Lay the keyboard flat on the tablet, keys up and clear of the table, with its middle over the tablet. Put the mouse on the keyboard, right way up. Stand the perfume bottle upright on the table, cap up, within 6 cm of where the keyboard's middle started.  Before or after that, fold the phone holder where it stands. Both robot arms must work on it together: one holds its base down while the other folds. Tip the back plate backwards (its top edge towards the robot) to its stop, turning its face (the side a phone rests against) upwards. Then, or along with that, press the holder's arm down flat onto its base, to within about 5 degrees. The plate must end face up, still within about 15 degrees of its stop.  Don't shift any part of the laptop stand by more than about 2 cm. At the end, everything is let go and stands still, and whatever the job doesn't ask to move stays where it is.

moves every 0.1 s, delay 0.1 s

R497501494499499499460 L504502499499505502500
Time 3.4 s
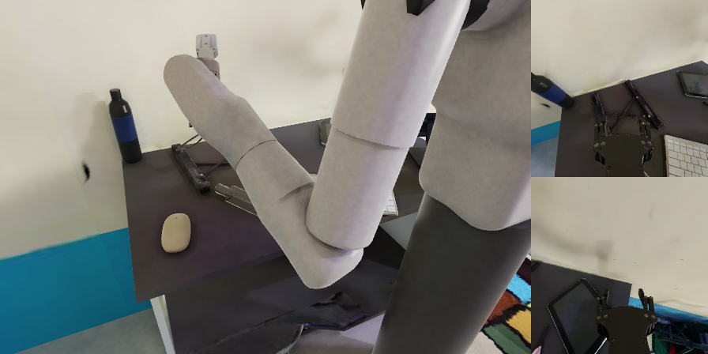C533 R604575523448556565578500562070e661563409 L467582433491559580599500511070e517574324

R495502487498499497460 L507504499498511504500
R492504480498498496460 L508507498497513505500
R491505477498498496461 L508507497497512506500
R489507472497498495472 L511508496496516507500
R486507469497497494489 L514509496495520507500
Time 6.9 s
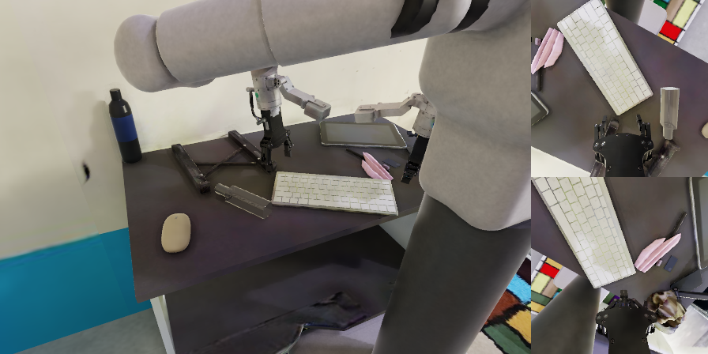C533 R581607406498598518547485587000e630513451 L508604424517599495438507422070e468524356

hold
hold
R500505501 L499505501
R500510501 L498511501
R500516501500499500500 L497519501
R500520500e489498499 L498523500e502495510
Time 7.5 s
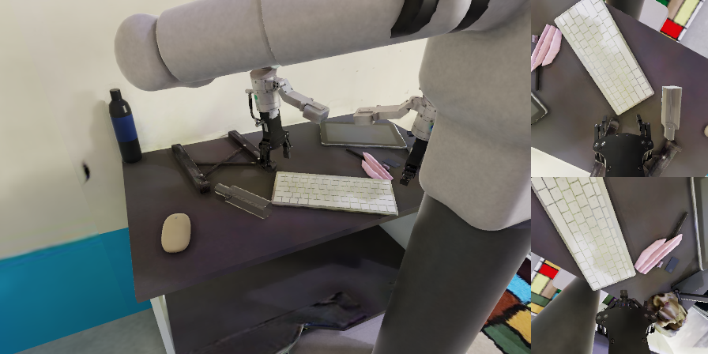C533 R580609407498598519547485587000e630513450 L507606425516599496438507422070e468523356

R501520500e487496499 L499523499e502492511
R499517503 L496519500
R498513502 L497515501
R499511499 L500513499
R499506498 L500508498e501496506
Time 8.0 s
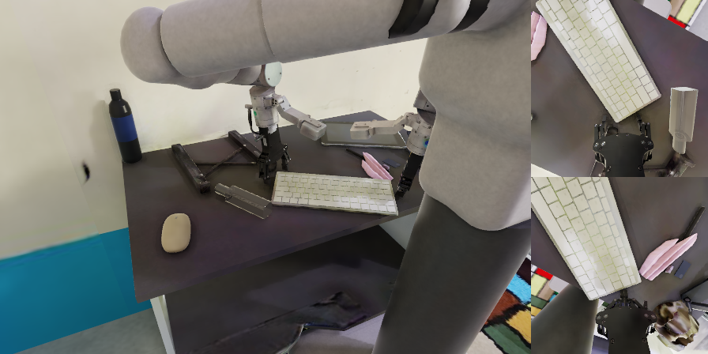C533 R580617408498598519547485587000e626514450 L506615425516599496438507422070e469523359

R500502499 L500504499e501495505
L498500501
hold
hold
hold
R498501499 L500500500499500501468
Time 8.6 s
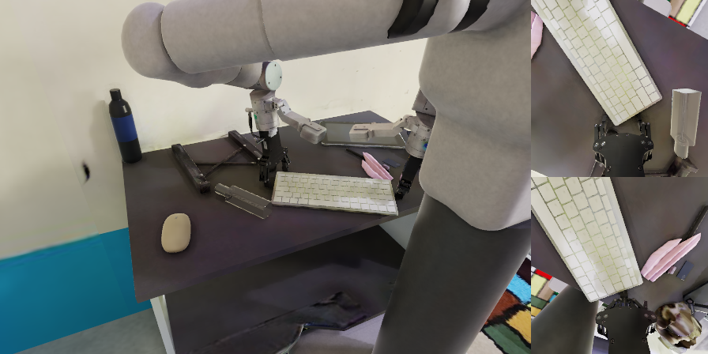C533 R580618407498598519547485587000e625515449 L507617425517599495438507422070e469522360

R497501499 L501500500499500501468
R496500499 L502500500500500500478
R496499500 L503500499500500500494e500491504
R494499500 L504500498e500490506
R493499500 L506500498
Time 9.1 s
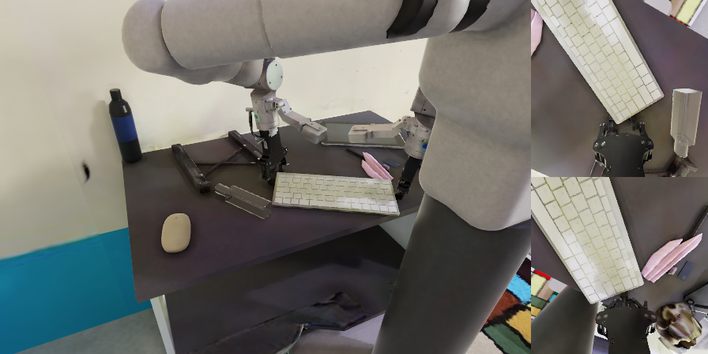C533 R580619407499598518547484587000e625515449 L507617425515599495439506421040e469520361

R492499500 L507500498
R491498501 L508499498
R491496501 L508497498
R491493500 L508494498e500489505
R491486501 L508488498e499485504
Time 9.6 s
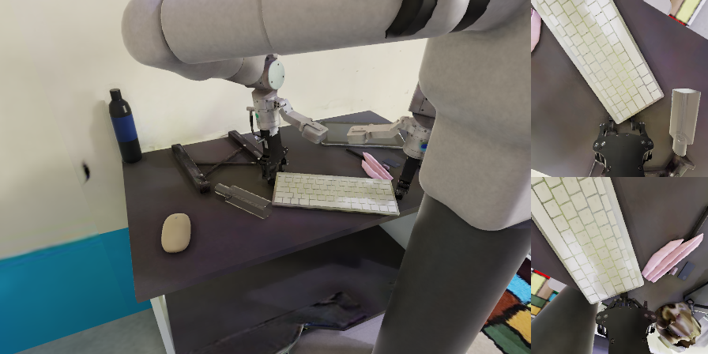C533 R580619407500598518546484587000e624515449 L506616425514599495439505421040e469518362

R492480502501499503500e499483503 L508482500
R492477504501499503500e499480503 L508480500
R491477504 L508480499
R491485504 L508487500
R492493504 L508494500e500493502
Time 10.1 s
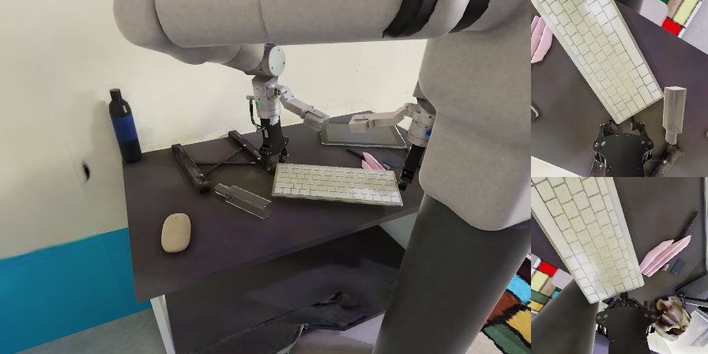C533 R579611406499598517545485588000e624510450 L506609425514599495439505421040e468513362

R492496504 L509498498e501495503
R492496504 L508498499
R492496503 L509499498
R493497503 L509499498
R493497503 L509499498
R493497503 L509499498
R493497503 L509499498
R493497503 L509499498
R493497503 L509500498
R493497503 L509500498
R493497503 L509499498
R494496510501499502500 L510498502499499498500
R496494517501498502500 L510497505499498498500
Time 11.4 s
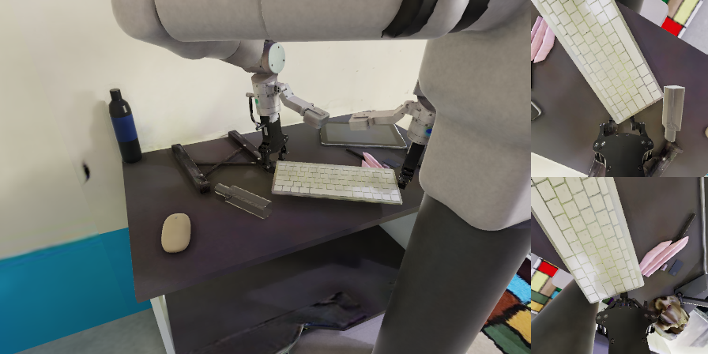C533 R579610407499598517545485588000e625508450 L506608425514599495439505421040e468511362

R497493528501496503500 L511495510500496498500
R498492534501495503500 L511494513500495498500
R500491543502494502500 L513493518500494498500e507491517
R501490548502493502500 L514492520500493498500e508489519
R501491557503492503500 L515493524501491499500
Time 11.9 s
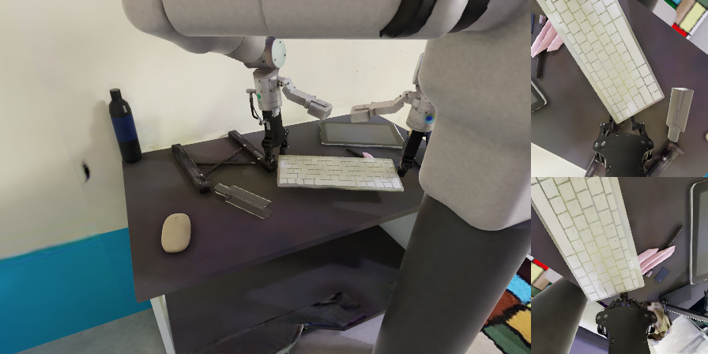C533 R582609419497599515535487593000e635501452 L508606431515599496448505415039e470510367

R502492562503491503500 L517496525501490499500
R504493564502491502500e542494496 L520497526500490498500
R505494564502491502500e540501495 L522498526500490497500
R504496562501492503500 L523499526500490498500
R504496559501491503500 L524499526500490498500e517498524
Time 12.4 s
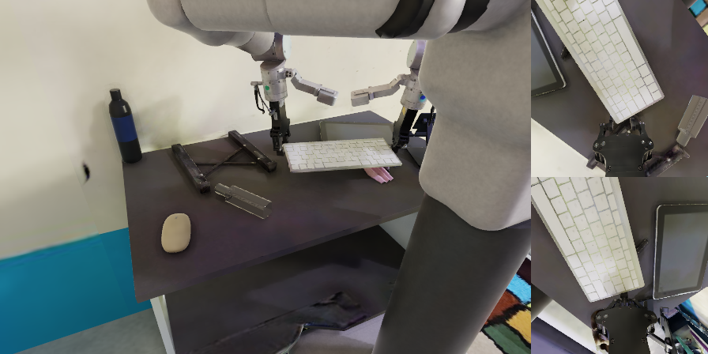C533 R587608447494599515515486598000e652495451 L512605444514599500466505406039e475510376

R504495560501490502500 L527498526500489497500e518497524
R502494559501489502500 L526497527501490498500
R501494559502489503500e504497499 L527498527501490499500
R502494558502489502500e503503500 L529498527500489498500
R502496555500489502500 L531498527500489498500
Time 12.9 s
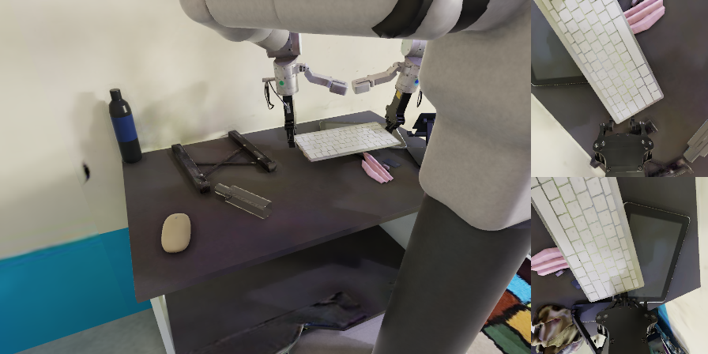C533 R592607476491598515494485599000e656492450 L520605457514599503487505401039e484511386

R501497555500488503500 L531498527501489498500
R501497554500487502500e489511503 L533498526501489498500
R501497553500487501500e489519504 L534499526501489498500
R500505544499490502500 L532504524500490498500
R499511538499491502500 L530508521500491498500
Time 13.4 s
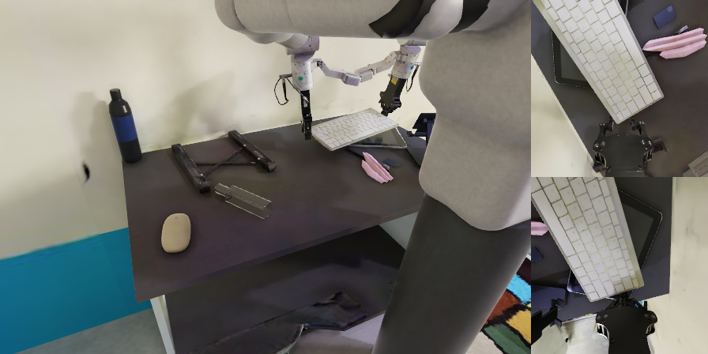C533 R597607504487598512474485595000e652497451 L530606469513599507509506401039e495514395

R497515527500492501500 L526512516500493498500
R496519518500493501500 L522515512501495498500
R494518505499496501500e489524499 L516514506500498498500
R493516497e495519499 L512511502
R490511493498499502500 L508507501
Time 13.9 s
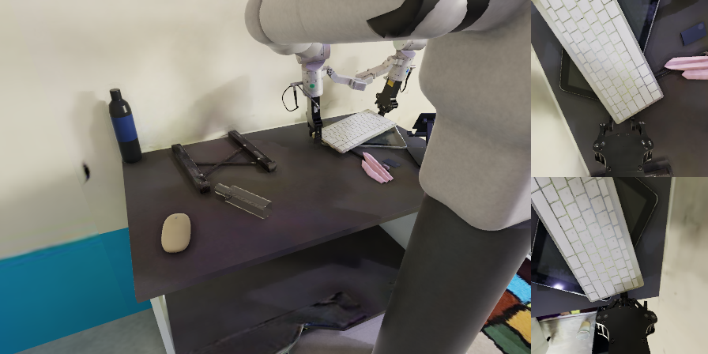C533 R600613517487598512465484592000e644507452 L537613475512599508519506402039e505520400

R490507494498498502500 L508504501
R494504497499498502500 L504502498
R498504499 L500501495
R498503499 L501501495
R498502500 L502500497
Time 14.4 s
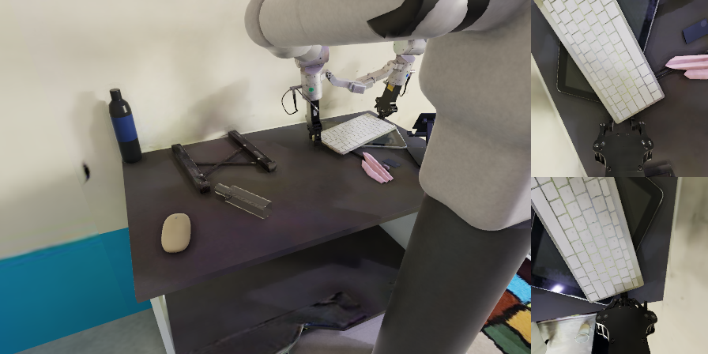C533 R600616517485598511464485592000e644510451 L537615475513599509519506402039e505521399

R497501499 L503500499
R497500499 L503500499
R498500499 L503500499
R498500499 L503500499
R498500499 L502500499
hold
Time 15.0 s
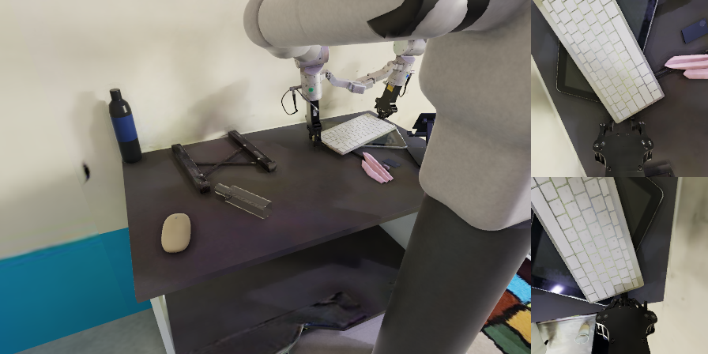C533 R600617517485598511464485592000e644510451 L537615475513599509519506402039e505521399

hold
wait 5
R503500502 L498500498500500500527
R506500505 L496500497500500500527
R507490506 L496491498501500500519
R506479505 L497483500
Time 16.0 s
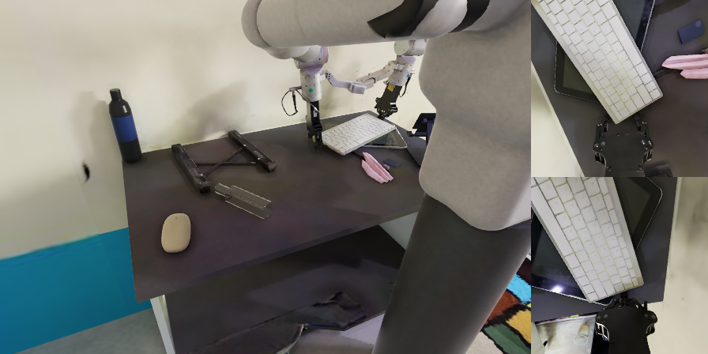C533 R600616517484598510464485592000e644510451 L537615473514599508518505402063e503521399

R506465505500500500500 L499472503
R508458504500498500500 L500467502
R511460495498491501500 L513469498502499494500
R512465485495485502500 L524474493502499488500
R514474479493482502500 L532486489503499485500
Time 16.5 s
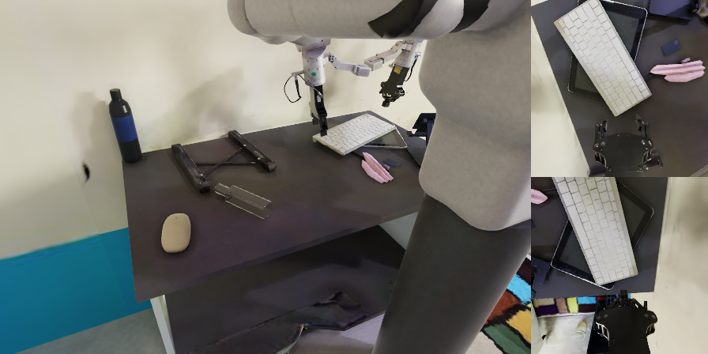C533 R602601514481598504455488589000e651501451 L541602472520598509519505402066e498516396

R513480477493481502500 L538496487504499483500
R512486474493481502500e515496496 L542503482503500482500
R512489473493480502500e513498497 L542505482502500481500
R510490473492480503500 L542505483502499481500
R511490473492480502500 L542506483502499481500
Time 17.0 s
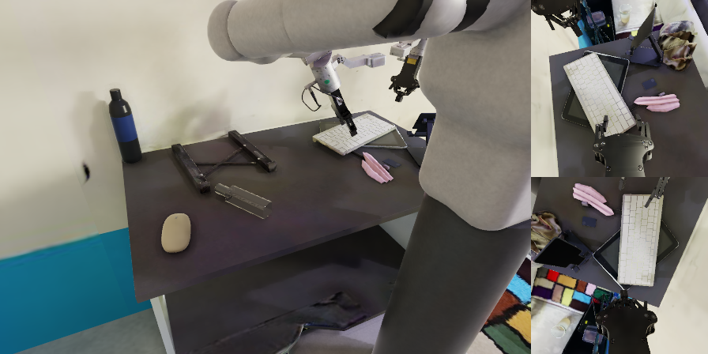C533 R606593499479596482426496568000e658497450 L562600465550586515522504402066e491525389

R509490474493481502500 L541505483502499482500e499536481
R509490473493481502500 L539505484502499483500e502536481
R508491475493482502500 L536504485502499483500
R508491478494484502500 L531505486502499485500
R507493482495487502500e496489500 L525505489501499489500
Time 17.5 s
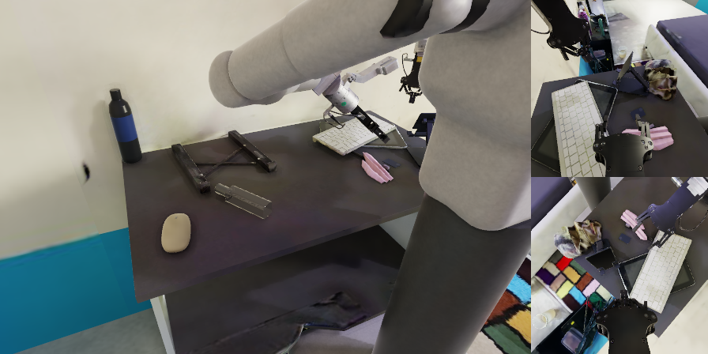C533 R610588485485591462408500538000e659496449 L582602458573565519523502403066e491540382

R506494484496488502500e494488501 L522504490501499491500
R507495490498490500500 L518502493501500492500
R505495492498492500500 L515502494501500493500
R504498496499496499500 L507502498501499497500
R503499500 L501502500
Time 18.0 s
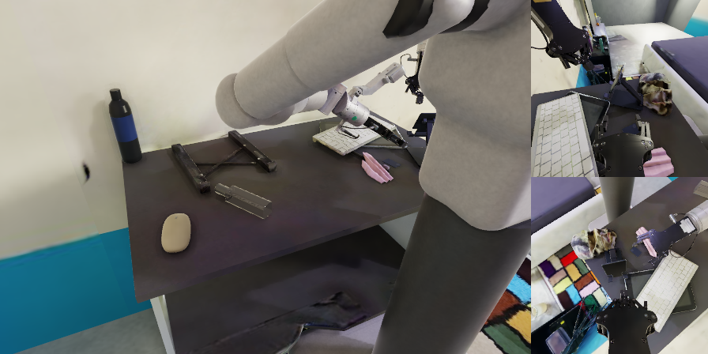C533 R612586478489588454402499521000e658493449 L591603454582553520524500403066e494546378

R503500501
R503500502
R503500502
R503500502
R502500502
R502500502
hold
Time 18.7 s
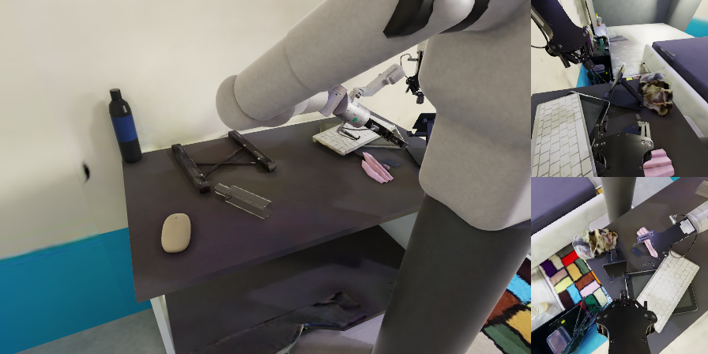C533 R613586478490588454402500521000e658493449 L592603454582553521525500403066e494547378

hold
hold
hold
R501502496499500501540 L505502500500500499460
R501503492498499502540 L509504500500500498460
R502506488497499503540 L515507499500501497460
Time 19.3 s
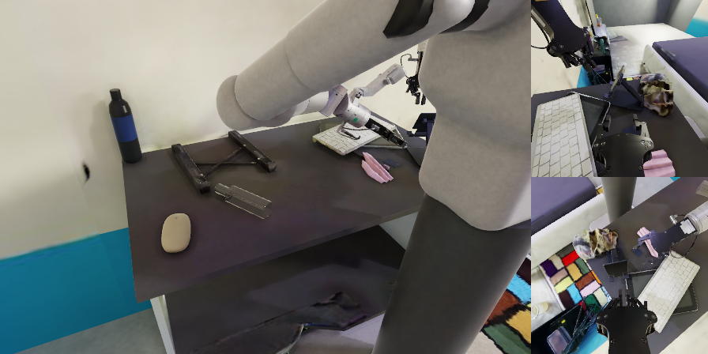C533 R613586477490588453402499520028e659494449 L593603454583552521525500403035e495548378

R503507487496498504540 L517510499500501496465
R504509484496498504529 L521512498500501495476
R503510482495499505516 L523515497500501495492
R501511481494498505500 L523515497500501496500
R500513481494499504500 L521515497500500496500
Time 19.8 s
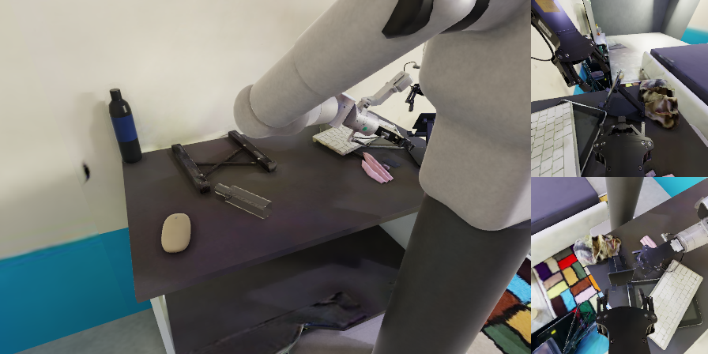C533 R615590470486584448402494517069e661496449 L602607455586546521523500403000e501552379

R497513484494500503500 L516515497
R497513486494500502500 L512516497500500498500
R497512489495499501500 L507514498
R498511490496499501500 L504513498
R498509492497500500500 L502510498
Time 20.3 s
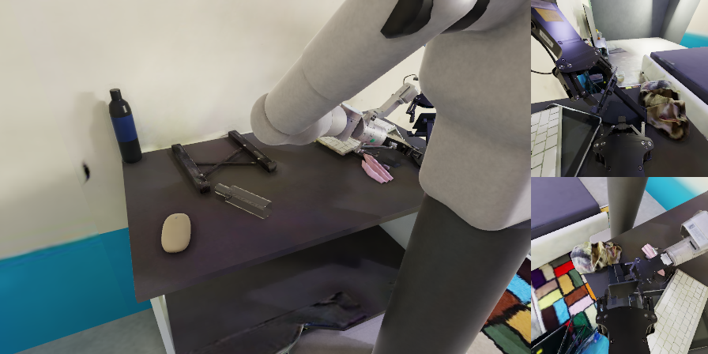C533 R614595464484579440402492516069e660500449 L608613454588542522524500403000e508555380

R498507494497500500500 L502508497
R498504496 L501505497
R500502498 L501504498
L501504498
L500503497
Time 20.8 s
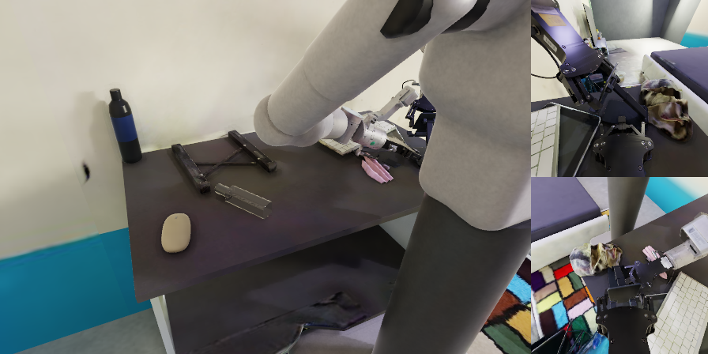C533 R613598462484577438402492516069e659502450 L608614455588542522524501403000e509556380

L500503497
L500504497
L500503497
L500503497
L500503498
L500503498
L500503498
L500503498
L500503498
L500503498
L500503498
L499503498
R500500500500500500460 L499505498
R500500500500500500460 L500507498
R499501501503500500460 L499506498
R499501502506500500460 L498506498
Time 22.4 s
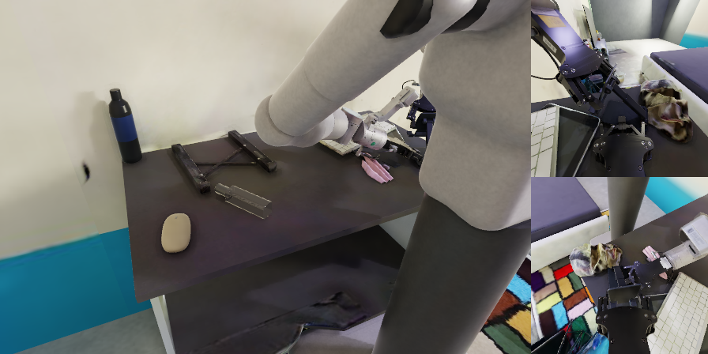C533 R613598462484578439402492516063e660502449 L609614454589541522523501403000e509556380

R499500502509500501460 L498506498
R499500503511500501490 L498506498
R499501505514500501490 L498506498
R499502507516500500490 L498506498
R499502507517500501490 L498506498
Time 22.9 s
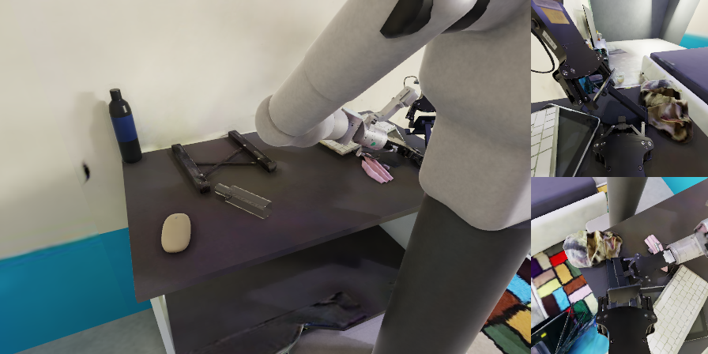C533 R613600466484590459402489514063e669498446 L609614454589541522523501403000e510556380

R499503508518500501490 L498506498
R499504508518500501490 L498506498
R499505509518500501490 L497506498
R499506509518500501490 L497506498
R498507509519500501490e518506488 L497506498
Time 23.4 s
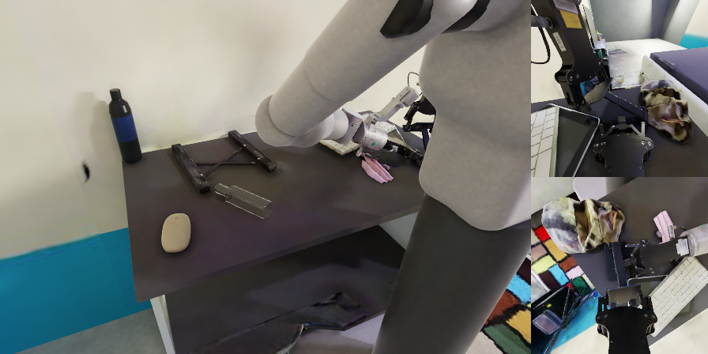C533 R614603470484598487402486510063e678496441 L609614454589541521523500403000e510556380

R498508508519500501490e516508489 L497506498
R499509507518501501490 L497506499
R499510507518501501490 L497506499
R498511506518500501490 L497506498
R498511505518500501490 L497506498
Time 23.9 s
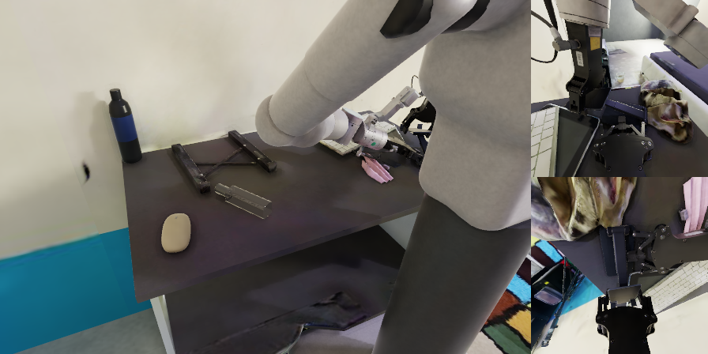C533 R614608474485597520401483504063e684499437 L609614454589541521523500403000e510556380

R498511503516500501490 L497506498
R498509502514500501490 L497506498
R498509501512500500490e500515499 L497506498
R498507501509500500490e501514499 L497507498
R499506500506501501490 L497506498
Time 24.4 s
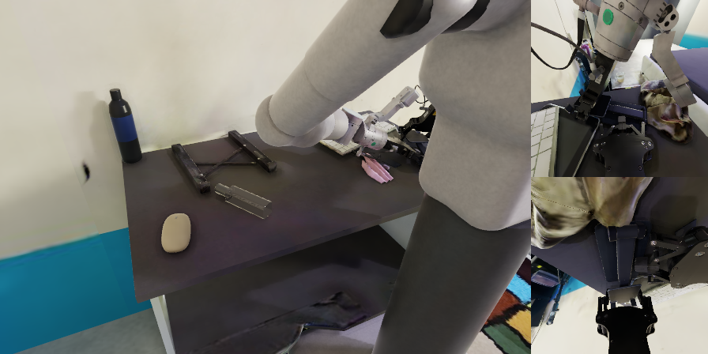C533 R613614476485588544401483500063e684504437 L609614454589541521523500403000e510556380

R499502500503500501490 L497506498
L497506498
L497506498
L497506498
L497506498
L497506498
L497506498
L497506498
L497506498
L497506498
L497506498
L497506498
L497506498
R499500500500500500514 L497501498499500502540
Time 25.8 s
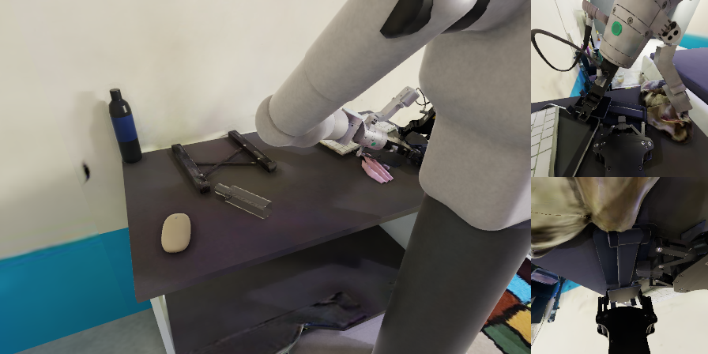C533 R613614476484587548402482499063e684506437 L609614454589541522523500403000e509556380

R499500500500500500507 L497496498499500502540
R499492500500500500506 L490489501500500501540
R499483500 L482483504500500501540
R501472502499500501500 L472475500500497500530
R502466504498500501500 L467470496501495500517
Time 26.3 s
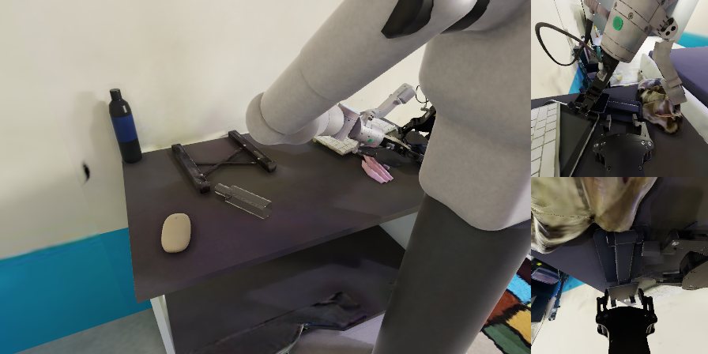C533 R614611475484587546401483499068e685504435 L604611452588544520523498403059e503554377

R509463508495500501500 L455475487499490501505
R514463510492499501500 L449477481498487502500
R516468513493499501500 L442481472497485502500e455492440
R515473514494500501500 L441481469497484502500e460489434
R512480511495500500500 L439483467496483502500
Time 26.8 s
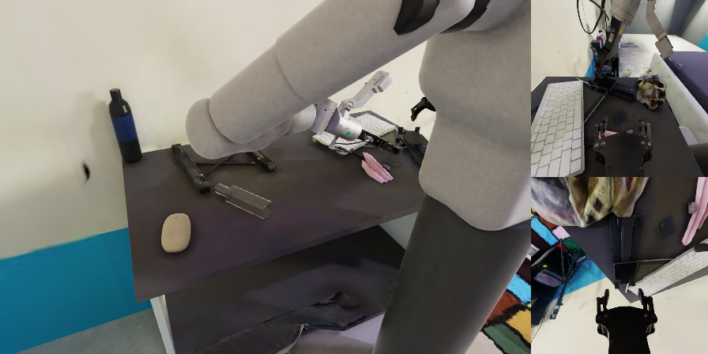C533 R620596476483593531402482499068e694498427 L577602441579549537546494411069e481547354

R509483510496500500500 L439484466496483503500
R505490506 L438487466496482504500
R502494506 L439488466496482503500
R500497503 L439490466496483503500
R500498502 L438492466496483504500e491447448
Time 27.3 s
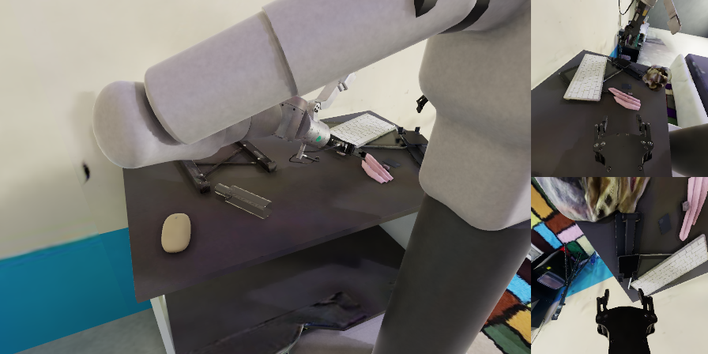C533 R622593478483595527402482499068e696497425 L546597423562557555571490430069e469529325

R500498502 L437494465496482505500e496442455
R500498502 L438496465496482504500
R500498502 L438499464495483504500
L437501464495483505500
L438503464494483505500
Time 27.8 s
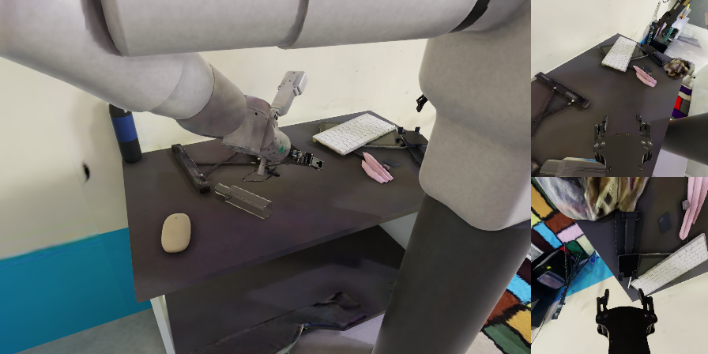C533 R622592478483594528402482499068e696497425 L517596407541564565588490454069e468503309

L439504464494482504500
L438505465495482504500
L436508464495482504500
L436508465495483505500
L437508465495483505500
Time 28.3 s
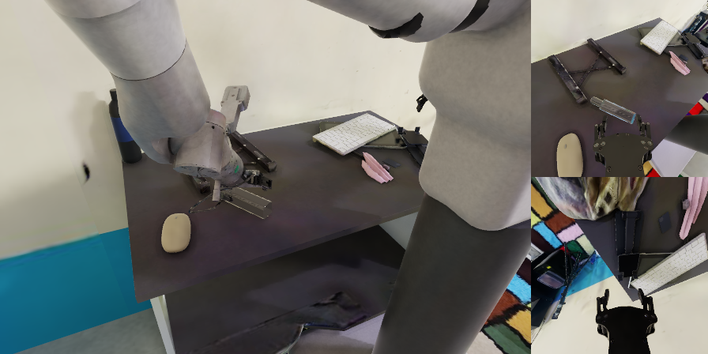C533 R622592479483594528402482499068e696497425 L487599389516573567599493485069e472483305

L443507469496484504500
L448507471496485503500
L456505477497488503500
L462503481498490503500
L472502487499492502500
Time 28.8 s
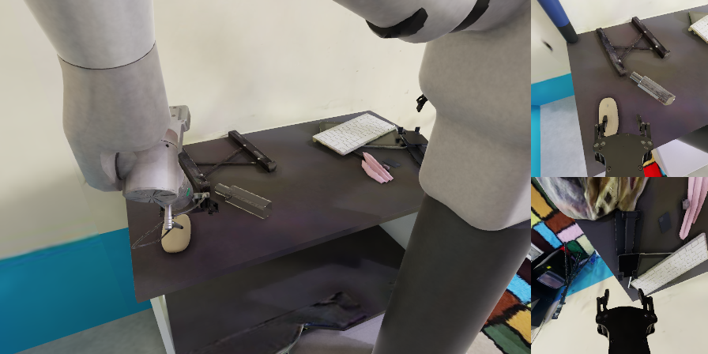C533 R622592479483594528402482499068e696497425 L461604373494578562599498511069e474479305

L477501490499494502500
L488499497500497501500
L495498502
L499498504
L499498504
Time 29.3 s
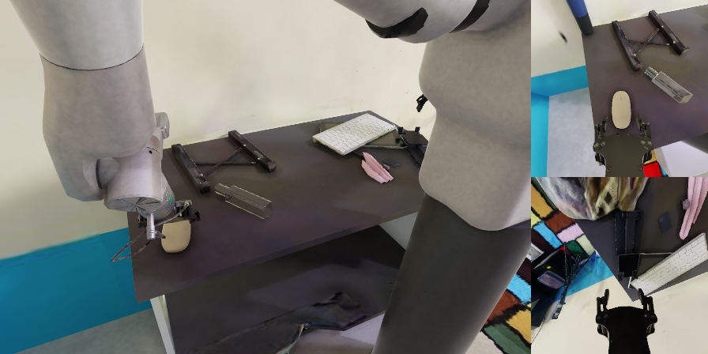C533 R622592479483594528402482499068e696497425 L453605369489579560598500518069e475478305

L499497504
L499497504
L499498504
L499498503
L500499502
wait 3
L499504505
L499508510
